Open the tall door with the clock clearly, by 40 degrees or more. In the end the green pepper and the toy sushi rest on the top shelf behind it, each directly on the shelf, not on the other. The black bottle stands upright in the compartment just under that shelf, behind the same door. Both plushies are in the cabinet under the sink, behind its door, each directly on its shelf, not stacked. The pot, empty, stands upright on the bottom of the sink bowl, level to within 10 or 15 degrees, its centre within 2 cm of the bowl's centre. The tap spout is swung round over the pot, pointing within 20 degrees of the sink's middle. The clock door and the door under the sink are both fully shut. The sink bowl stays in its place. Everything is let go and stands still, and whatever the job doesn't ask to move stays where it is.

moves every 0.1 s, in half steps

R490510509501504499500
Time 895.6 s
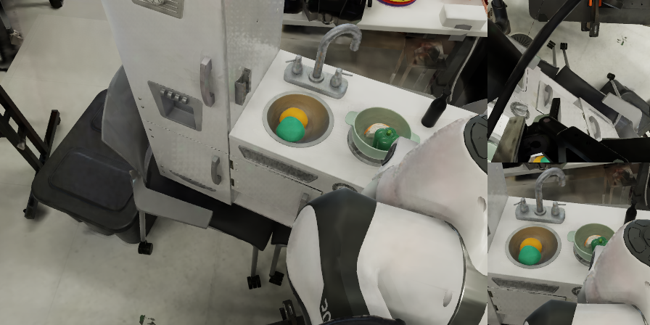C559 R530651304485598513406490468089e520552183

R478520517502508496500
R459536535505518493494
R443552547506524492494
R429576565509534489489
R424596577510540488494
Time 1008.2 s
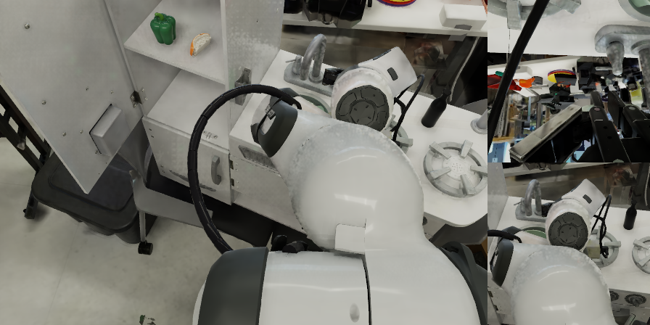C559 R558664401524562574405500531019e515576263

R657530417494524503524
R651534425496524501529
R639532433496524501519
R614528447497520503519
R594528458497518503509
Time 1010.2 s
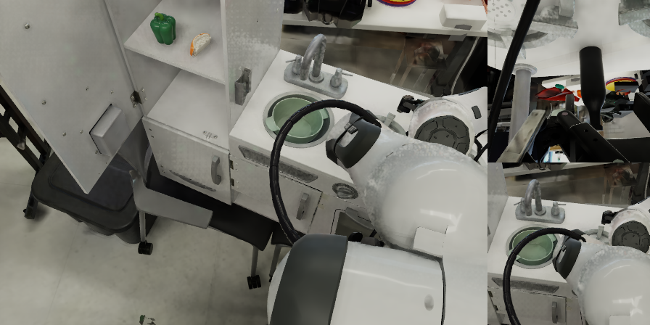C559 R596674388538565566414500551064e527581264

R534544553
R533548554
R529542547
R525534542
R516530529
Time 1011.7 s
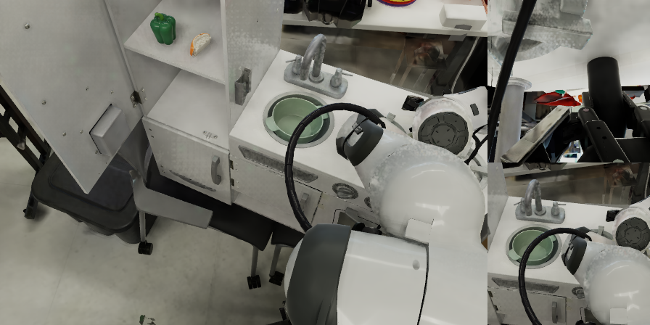C559 R603684397538566565414500551031e531594272

R494498500499500501469
R494498500500500500470
R496498498500500500470
R496498498500500500470
R497498497
R497498497
R497498497
R497498497
R497498497
R499498496
R500498494
R502498496
R502500496
R502500496
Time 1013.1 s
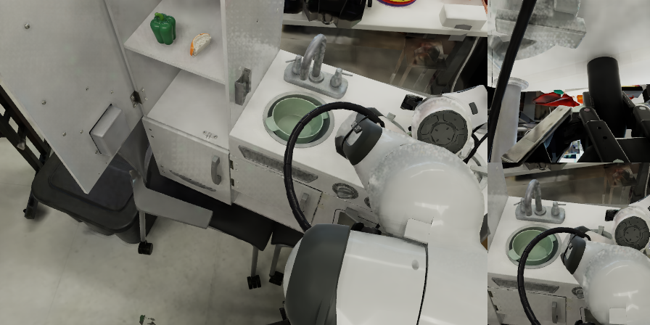C559 R602684397537566565414499550030e531594272

R502500496
hold
hold
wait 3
R500480500
R499462499
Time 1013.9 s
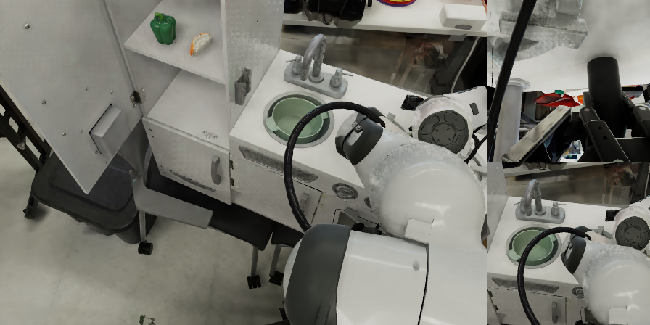C559 R602683397538566565414499551030e530593271

R497428497
R493404493
R454394477
R415394461496498504490
R364430443494498505490
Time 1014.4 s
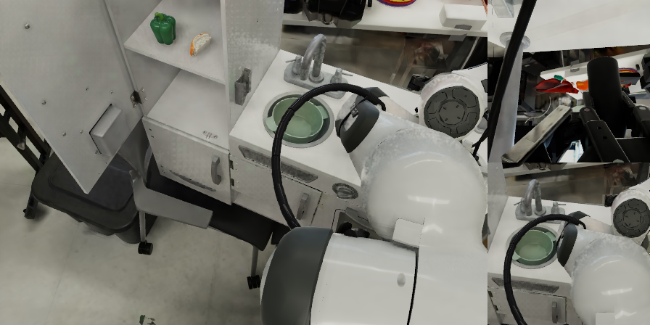C559 R598665396539564567413501550030e523583266

R328466427493500507490
R307494416494500508490
R303506412495502507490
R309504412497502506490
R314498415
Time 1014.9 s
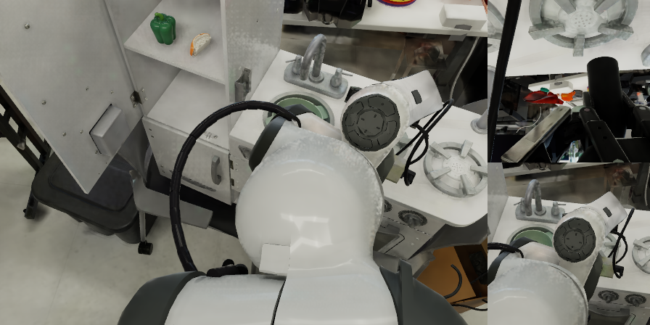C559 R563664383536568563413501549030e499570256

R315492422
R317488426501500501490
R315488436
R313490443
R313500464
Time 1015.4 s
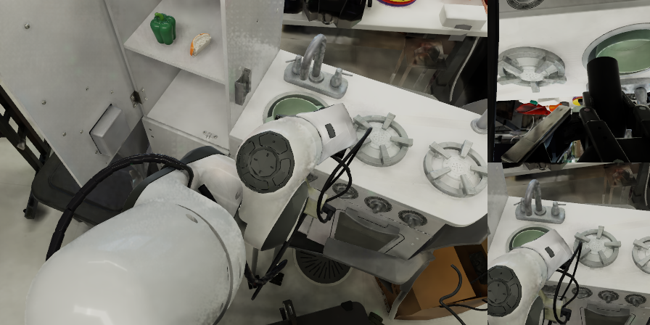C559 R528665367533571562412498548030e474567240

R314508483504500496490
R318522514506500492490
R320532537508500490490
R329546564510498488490
R330556584512498486490
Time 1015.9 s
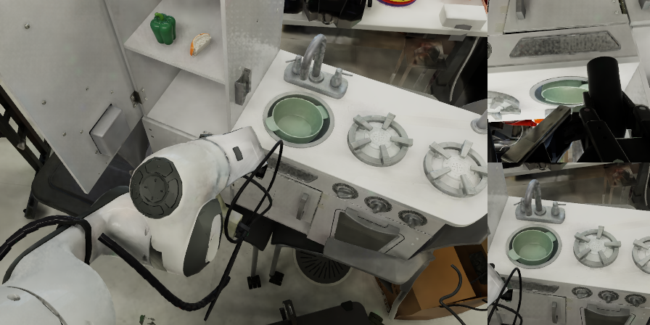C559 R494673364531572562412497547030e451579228

R330568598512496486490
R327580604510496488490
R337590621512496489490
R349596635510496491490
R394596656508496490490
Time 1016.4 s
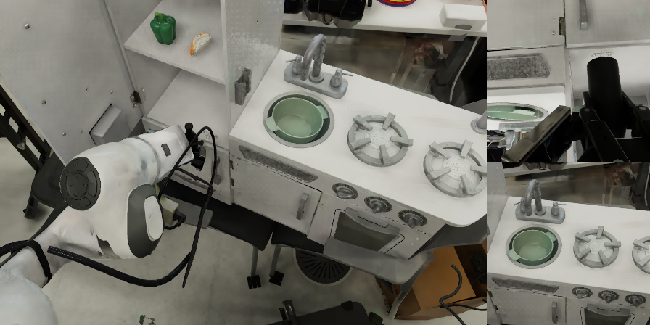C559 R467685377532568566411498546030e438602231

R434598674506496492490
R480586677503496492490
R506576673502496493490
R511566652502496496490
R505560630
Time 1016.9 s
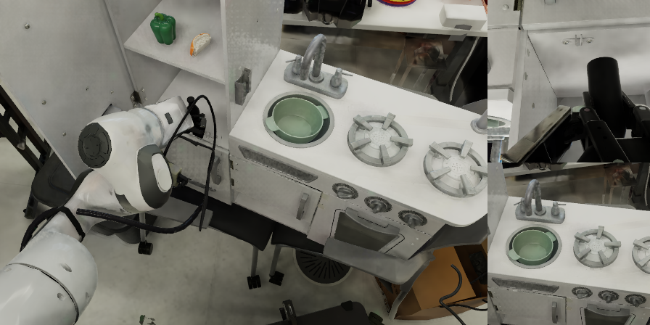C559 R469693403535565567411499546030e442621249

R492558602499494499490
R484560580496494498490
R479562560496494498490
R479564546496494498490
R481564533e539536540
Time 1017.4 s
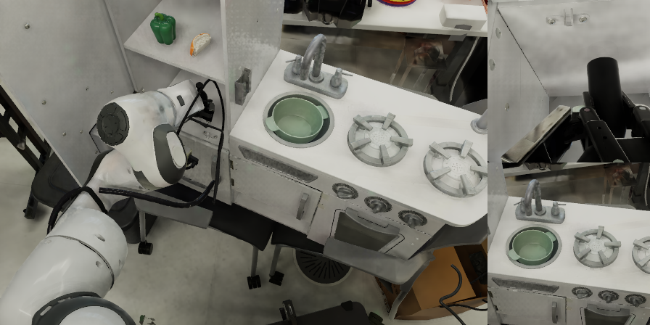C559 R471696414534565568411499546030e450628259

R483566526e537532534
R485562516
R485556511
R483548508
R478542509
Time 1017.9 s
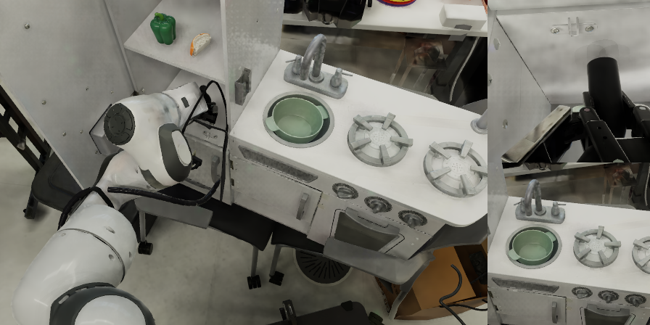C559 R473701415535566566411500546030e453629262

R477538510
R477536510
R477536510
R477536510
R480532510
R487522509
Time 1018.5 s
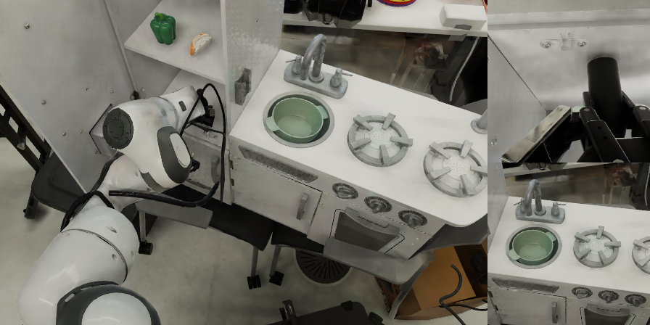C559 R471705416533566567410500544030e454631263

R495510507
R499506501
R499506499
R499506496
R500506494
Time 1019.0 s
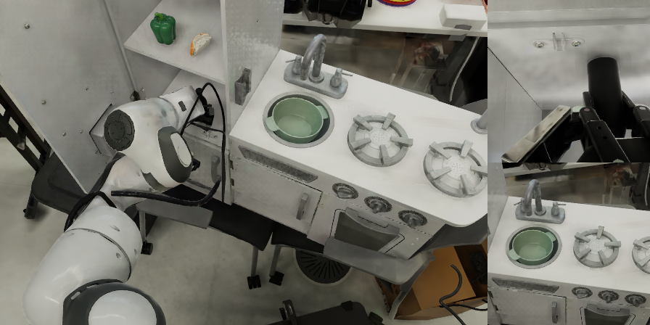C559 R470705417533566568410500544030e455632263

R500504494
R500504494
R500504494
R500504494
R500504494
R500504494
R499500499
R500498503
R500498503500502500523
R500498503500502500523
R500498503500502500523
R501492504500500500515
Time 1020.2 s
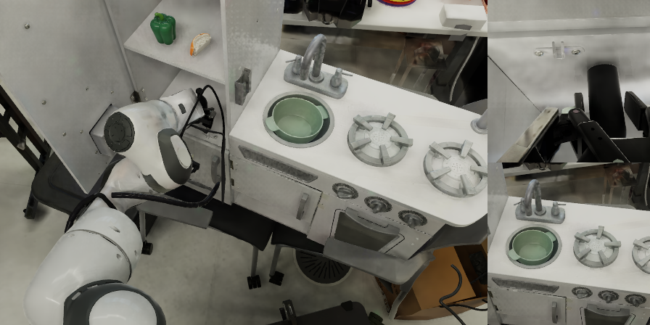C559 R470707417533566568410500544050e455633263

R501486507500500500506
R501482507
R503482506
R504486502
R503490500
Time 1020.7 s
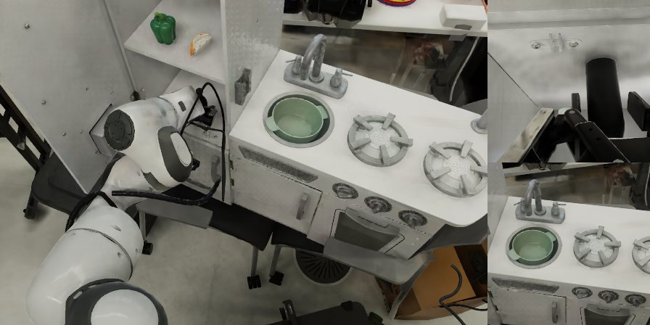C559 R470705418533565568410499544053e455633264

R500496497
R500498497
hold
R492492480
R486486464
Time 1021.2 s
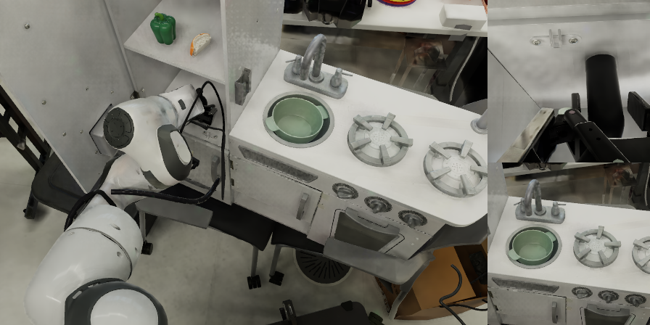C559 R470704418533566568410499544053e454632263

R473476435
R462468408
R449458373499498499495
R445450347501498499495
R443444322503496497484
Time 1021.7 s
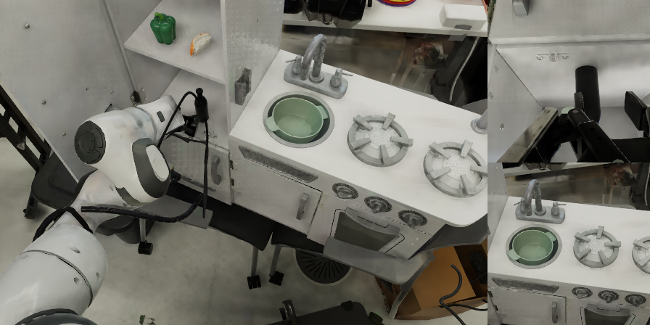C559 R460699403533566567410500544046e444623250

R444440305504494499488e417394329
R447438297506494497480e431398314
R450436294506494500489
R444434299507498499480
R435434307508498500489
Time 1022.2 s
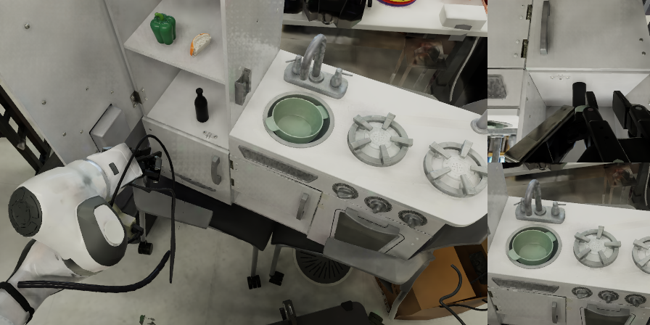C559 R445691370531565569408502540020e432611220

R415440326508502500482
R398446341508504500491
R371454385508512500487
R353458428513518499495
R343474500516526496500
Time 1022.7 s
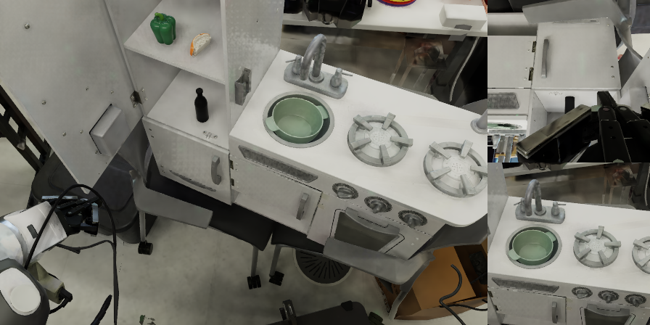C559 R421686341534567566410502544001e430611193

R336490560520532495500
R327506598519536494500
R319520616519538494500e498616729
R363522635516532494499e523598760
R398518647514528495499e561590793
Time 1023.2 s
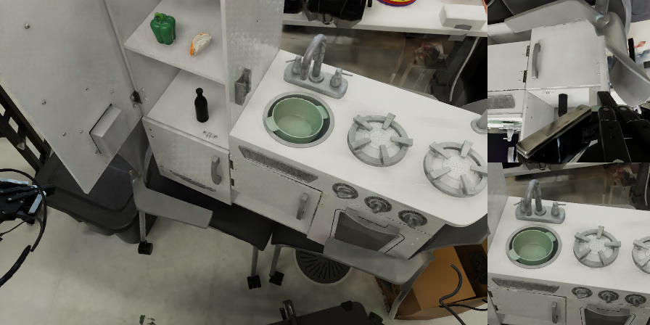C559 R398687351550562560422503562001e428624210

R446504631511518498499e553554722
R479488611511508501499e542526653
R492488578508500503499
R509496546506498503499
R505510520
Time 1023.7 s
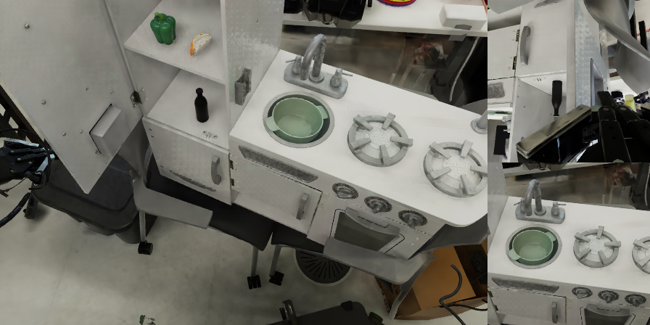C559 R400684369555559559427502568001e433628234

R498516513
R492518510
R491518508e501496504
R490516507503496503499e501496504
R486516505501496504499
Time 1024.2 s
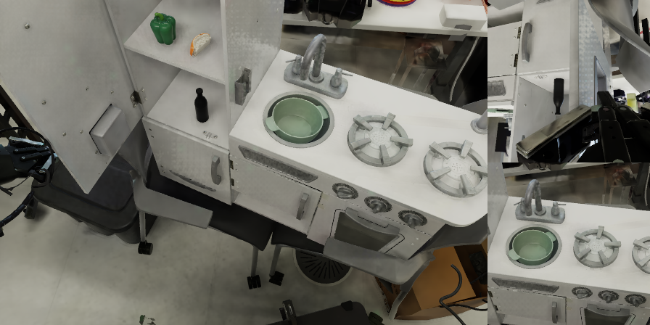C559 R402684370557558558427503568001e433628234

R483514505503496506499
R480514505501496507499
R484512504503496506499
R490508504
R496504504
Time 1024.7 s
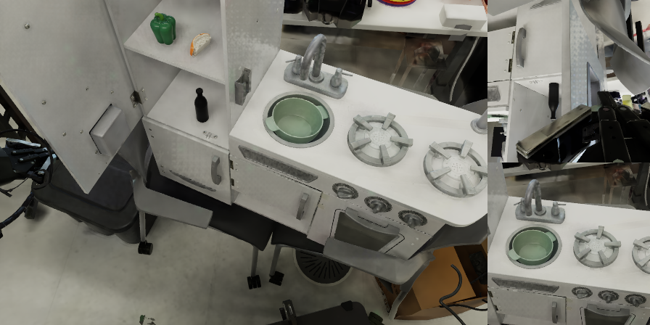C559 R400686370554559560426500567001e433627234

hold
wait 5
R509500495
R517500492
R525500488
R531500483
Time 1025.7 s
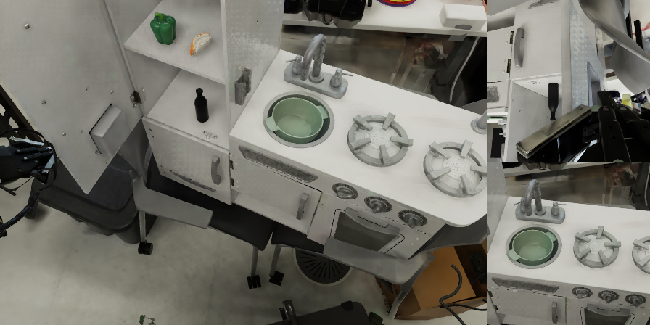C559 R401686371553559560426499567001e433627233

R535500476499498499499
R542500472497496500499
R564500466494492500499e481444425
R584502461490488501499e484430417
R609502460489484502499
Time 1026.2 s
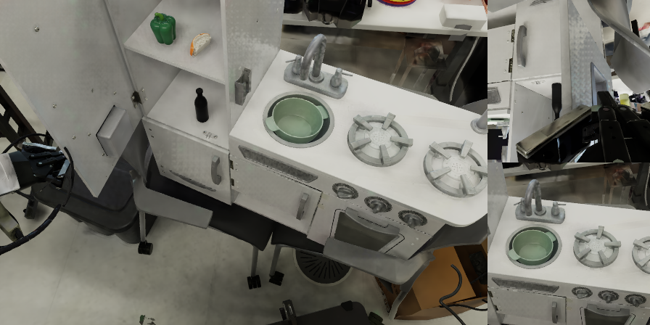C559 R409688369550559563423498564001e431622226

R629502458487482504499
R645500463487482504499
R650500469486482505499
R648500479484480506499
R645496487485480508499
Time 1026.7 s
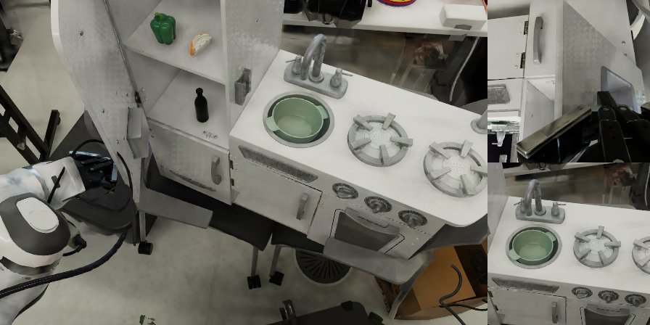C559 R432690367542563566416501554001e431611219

R642494501487480509499
R638492515485480511499
R633490533485482511499
R631486546487482509499
R622482559488482511499
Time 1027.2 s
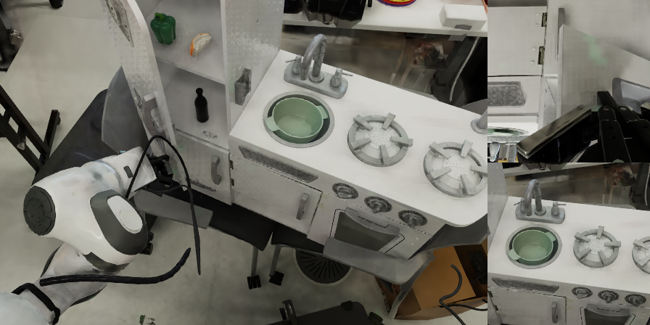C559 R455694372532569565410501543001e439598229

R613482568488482508499
R597480565490484507499
R585480563493484504499
R565478557494488503499
R556482549496490501499
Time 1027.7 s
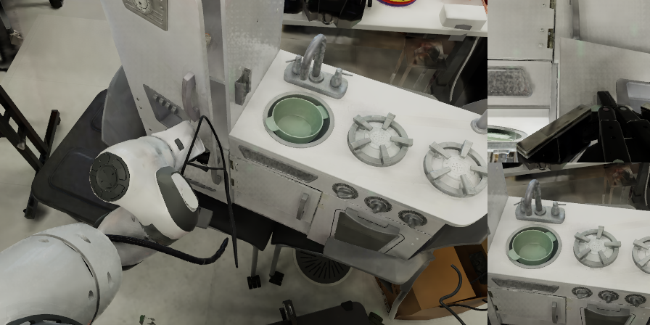C559 R469694382522573564406499534001e453590246

R549486542497492500499
R546488536496492498499
R547490530497494497499
R547492528
R547492525
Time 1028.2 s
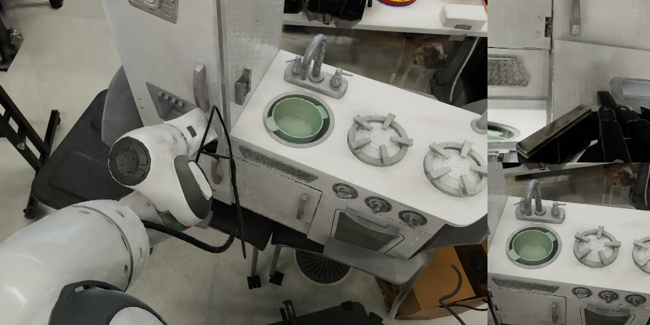C559 R471693387518574564404498529001e459588252

R544492522
R543494520
R543494520
R544494522
R547496522
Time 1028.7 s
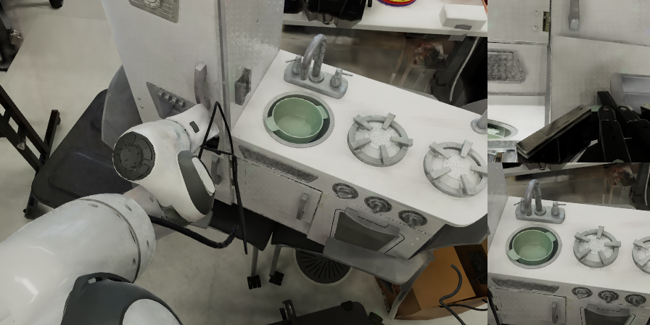C559 R471693389517574565404497529001e461588253

R547496522497502494499
R549498521497502494499
R546498518497502494499
R545500513497502494499
R543500512497502494499
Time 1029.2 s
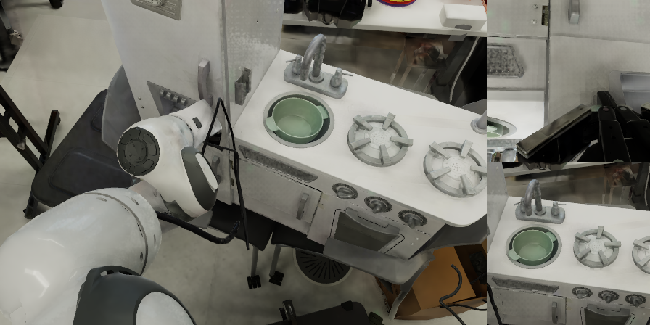C559 R472692391516574565404497528001e462588255

R543500509497504494499
R542500508496504493499
R544500506496504493499
R541500506497504494499
R531500504497504494499
